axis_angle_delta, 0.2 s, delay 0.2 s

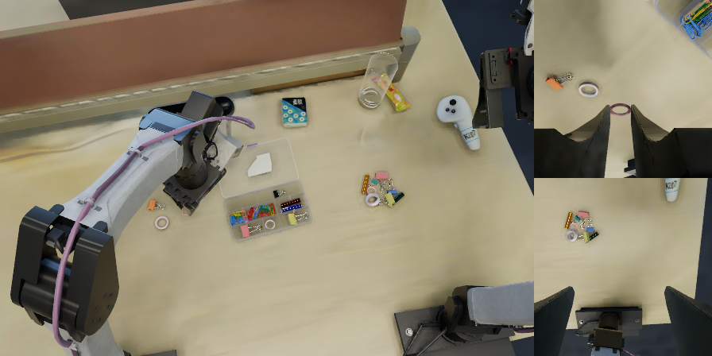R 272 -359 317, 44 -1 -90, -3 -100 0, 87. L 292 152 78, 1 -2 -100, -72 -69 1, 19. Camera 3 43 868, 38 -6 -92, -16 -99 0

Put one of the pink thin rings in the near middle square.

right position: 0.0 0.0 0.0; rotation: -0.12 -0.96 0.24 0.1
left position: -1.4 -6.4 -0.4; rotation: -0.30 -0.22 -0.93 5.6; gripper: 0.8
